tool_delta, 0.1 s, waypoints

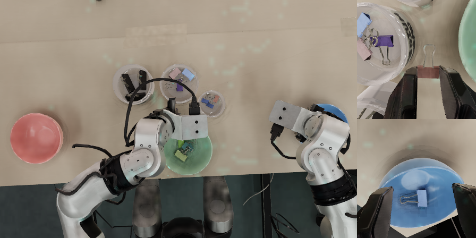R 293 622 -22, 21 98 6, 39 -14 91, 49. L -14 635 -4, 21 96 17, -1 17 -98, 17. Camera 722, -1 100 -2, 100 1 0

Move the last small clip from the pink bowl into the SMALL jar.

R450507518509495505501 L556478514507505498483
